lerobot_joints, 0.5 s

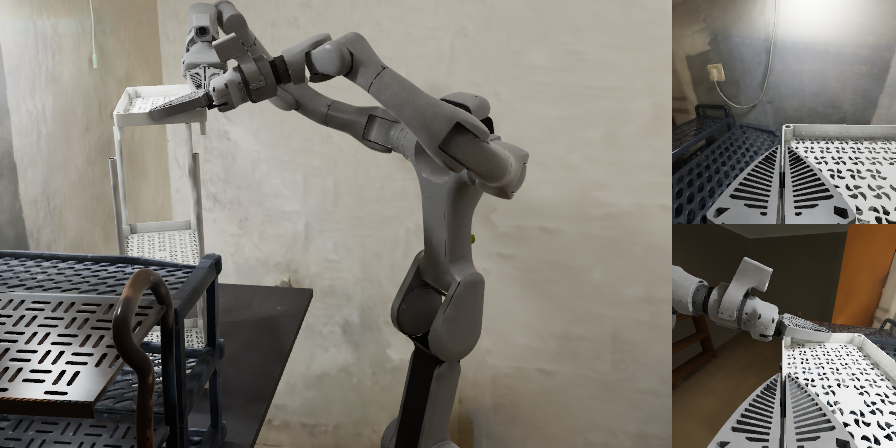R joints 26 -57 -62 -77 62 -59 68, 340 -113 640, 36 86 -37, 92 -39 1, 3. L joints -30 36 72 -88 -127 44 48, 481 -17 640, 88 -37 -30, -38 -92 0, 3. Base. Camera 984 1472 969, -49 -80 -34, -85 52 0
{"right_j1.pos": 26.4, "right_j2.pos": -57.4, "right_j3.pos": -61.7, "right_j4.pos": -77.3, "right_j5.pos": 62.0, "right_j6.pos": -59.4, "right_j7.pos": 68.0, "right_grip.pos": 3, "left_j1.pos": -29.8, "left_j2.pos": 35.8, "left_j3.pos": 72.4, "left_j4.pos": -88.2, "left_j5.pos": -126.8, "left_j6.pos": 43.8, "left_j7.pos": 48.4, "left_grip.pos": 3, "forward.pos": 0.0, "left.pos": 0.0, "turn_left.pos": 0.0}

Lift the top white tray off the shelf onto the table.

{"right_j1.pos": 26.4, "right_j2.pos": -57.4, "right_j3.pos": -61.7, "right_j4.pos": -77.4, "right_j5.pos": 62.0, "right_j6.pos": -59.4, "right_j7.pos": 68.0, "right_grip.pos": 0, "left_j1.pos": -29.8, "left_j2.pos": 35.8, "left_j3.pos": 72.4, "left_j4.pos": -88.2, "left_j5.pos": -126.8, "left_j6.pos": 43.8, "left_j7.pos": 48.4, "left_grip.pos": 0, "forward.pos": -18.0, "left.pos": 18.6, "turn_left.pos": -2.8}
